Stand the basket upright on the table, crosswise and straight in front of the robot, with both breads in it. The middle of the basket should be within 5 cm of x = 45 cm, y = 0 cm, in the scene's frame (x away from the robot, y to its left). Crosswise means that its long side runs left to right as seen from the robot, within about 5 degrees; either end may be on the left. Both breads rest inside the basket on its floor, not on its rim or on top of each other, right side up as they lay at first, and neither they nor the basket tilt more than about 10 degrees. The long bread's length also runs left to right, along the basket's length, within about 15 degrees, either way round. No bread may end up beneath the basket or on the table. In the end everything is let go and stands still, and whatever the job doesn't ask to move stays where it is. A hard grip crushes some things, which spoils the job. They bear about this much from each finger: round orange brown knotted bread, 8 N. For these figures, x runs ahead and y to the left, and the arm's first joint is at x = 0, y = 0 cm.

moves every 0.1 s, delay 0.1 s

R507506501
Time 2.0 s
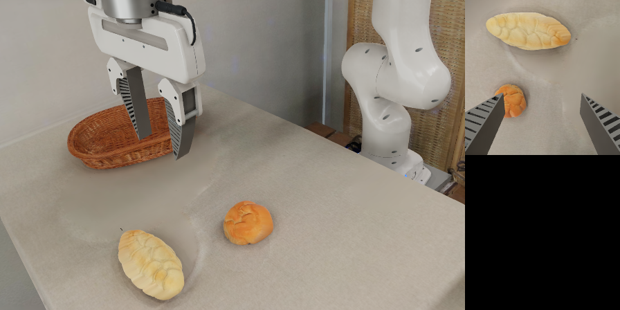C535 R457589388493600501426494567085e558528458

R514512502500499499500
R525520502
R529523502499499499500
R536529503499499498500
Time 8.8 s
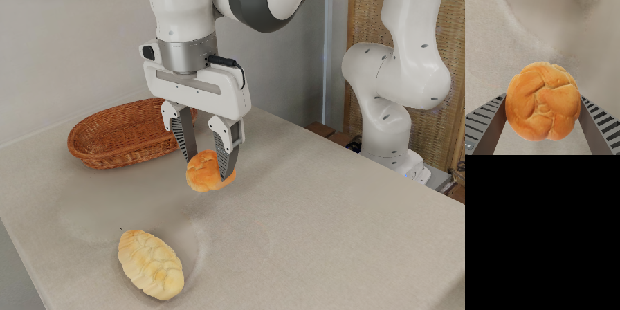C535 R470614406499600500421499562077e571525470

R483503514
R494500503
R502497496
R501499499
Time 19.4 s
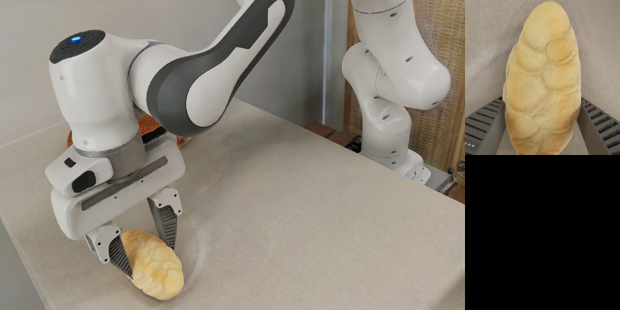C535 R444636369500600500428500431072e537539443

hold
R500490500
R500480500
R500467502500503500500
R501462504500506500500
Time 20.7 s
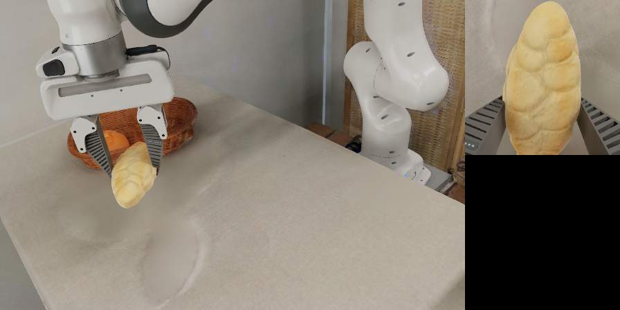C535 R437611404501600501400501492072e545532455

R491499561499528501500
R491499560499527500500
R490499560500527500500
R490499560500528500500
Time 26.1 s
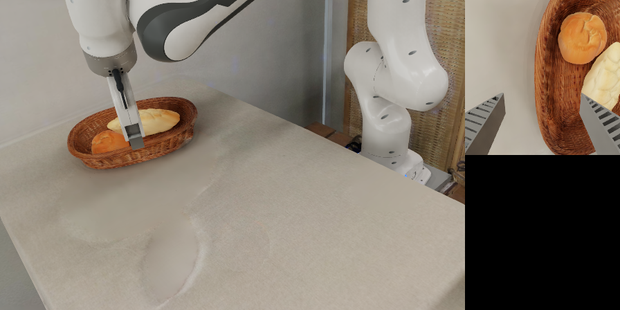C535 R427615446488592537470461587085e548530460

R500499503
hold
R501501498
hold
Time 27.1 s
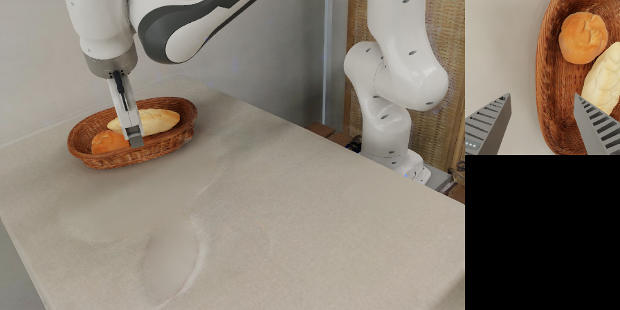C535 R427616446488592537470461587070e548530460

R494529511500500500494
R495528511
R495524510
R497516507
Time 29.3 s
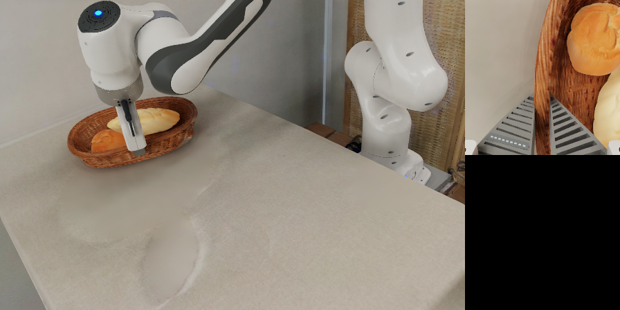C535 R424632453487592537470461587014e545531459

R509476486500509500490
R513474476502514500490
R521484460502519499490
R524493455502522500490
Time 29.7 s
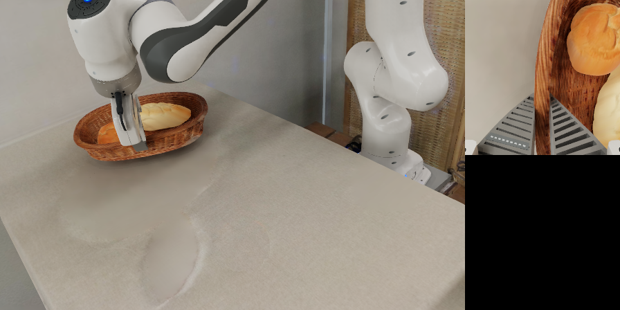C535 R430625445494592538485462591014e545531457

R526496454502523500490
R527495451502524500490
R527494451501524499490
R526495452501524499490
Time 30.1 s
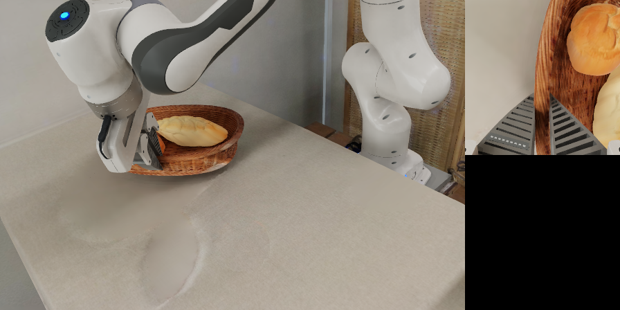C535 R443625424508592539518460590014e541535450

R526495452502523500490
R528494452502523500490
R527495453501522500490
R525496456500522499490
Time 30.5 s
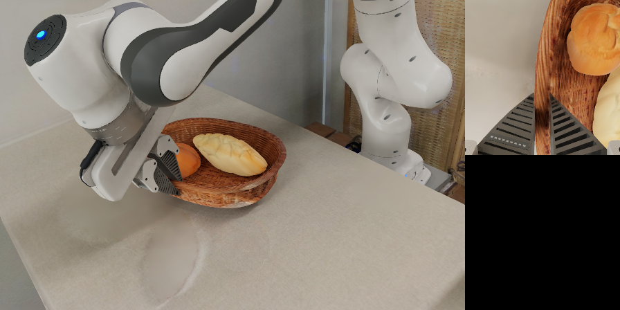C535 R456625402522591534549459577014e537540442

R520499463501519499490
R518502466501516499490
R512510477501510500490
R508515487501505500490
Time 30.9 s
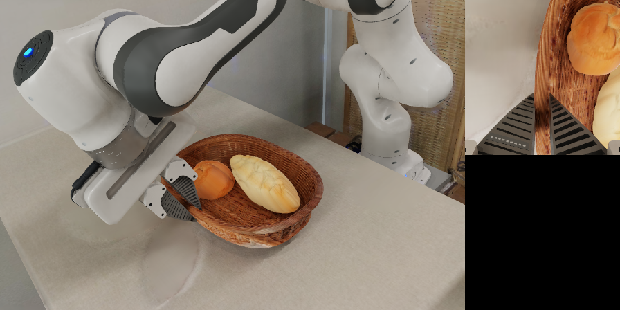C535 R465627386531591528567458561014e534543437

R501515497
R499512499
R498503501
R498499501
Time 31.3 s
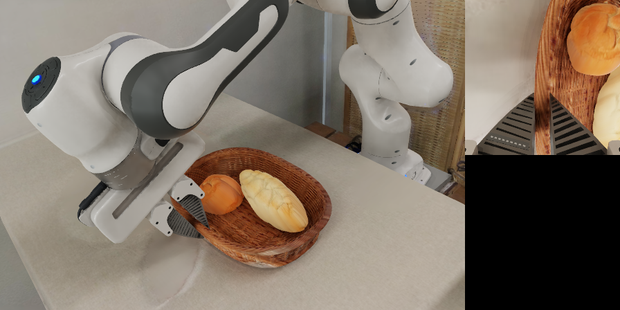C535 R467633384532591527569458559014e534544436

R498499502
R498499502
R498499502
R498499502
R498499501
R498499501
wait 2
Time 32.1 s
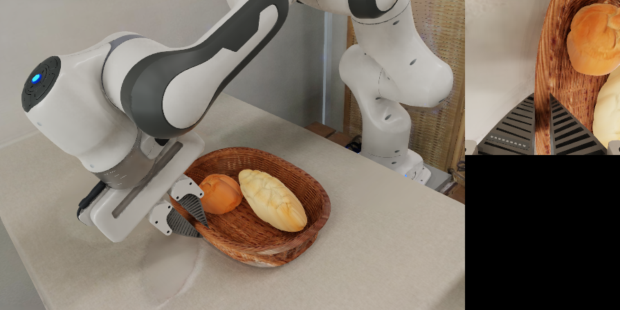C535 R466633384532591527569458559014e534544436

hold
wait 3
R501500500500500500531
R501500500500500500531
R500500500499500500523
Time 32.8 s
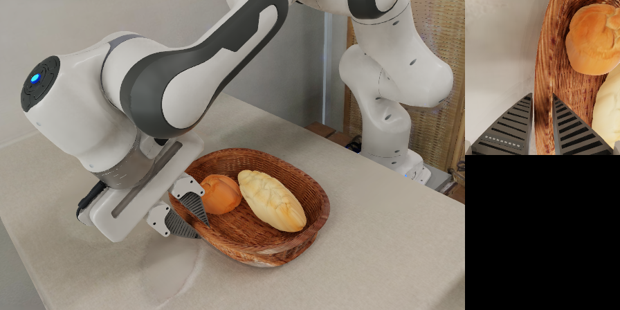C535 R466632384532591528569458559030e534544436

R500500500499500500505
hold
hold
hold
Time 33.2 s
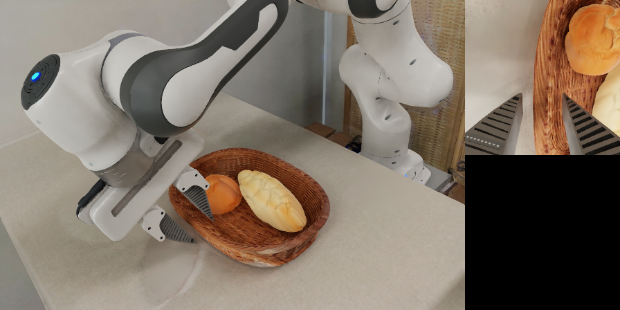C535 R466632385532591527569458559044e534544436

hold
hold
R497492497
R494483495
R491469492500500501500
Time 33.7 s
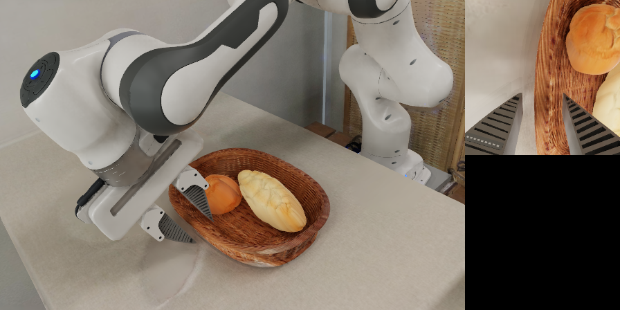C535 R466630384531591527569459559044e534544436

R490463492499500502500
R492459494495500506500
R494459497492500510500
R499464500491500510500
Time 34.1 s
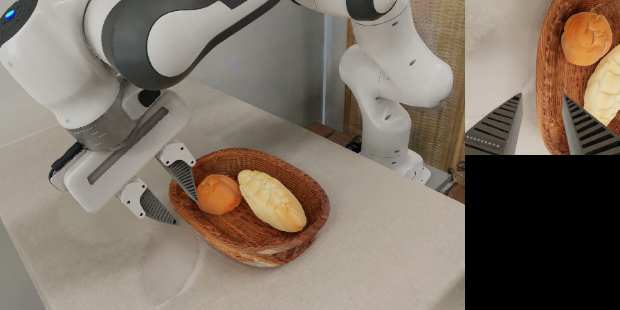C535 R462615380525594522571467562044e534544436

R501471501493500508500
R499490500497500504500
hold
R499504500
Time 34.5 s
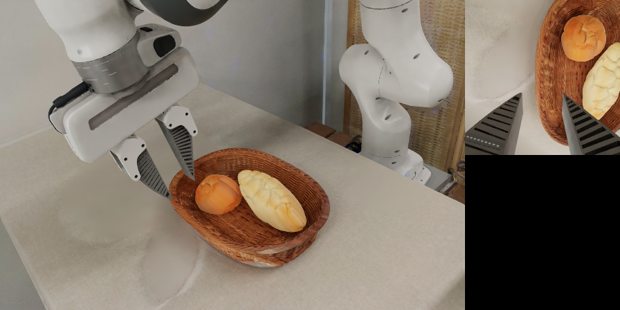C535 R462605380516598513574479564044e542536444

hold
R499498501
hold
hold
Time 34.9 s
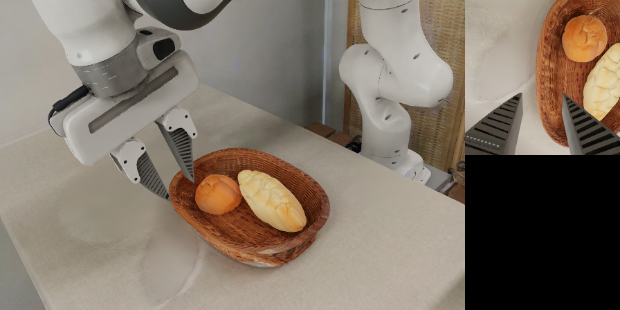C535 R461605380516598513574479564044e542537443

hold
hold
hold
hold
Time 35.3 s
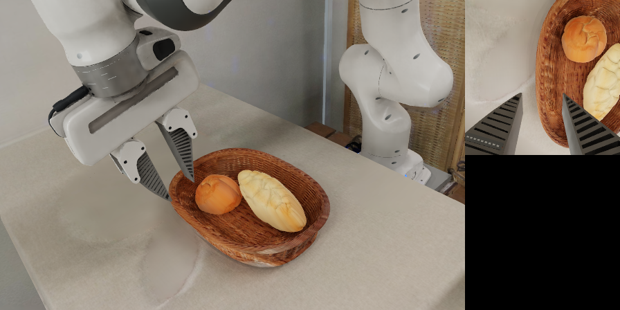C535 R461605380516598514574479564044e542537443

hold
hold
hold
hold
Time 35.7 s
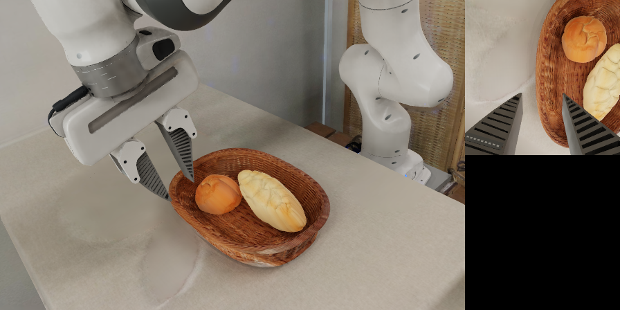C535 R461605380516598514574479564044e542537443

hold
hold
hold
hold
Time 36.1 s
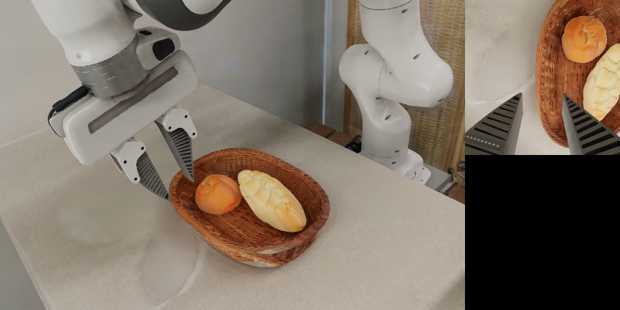C535 R461605380516598514574479564044e542537443

done
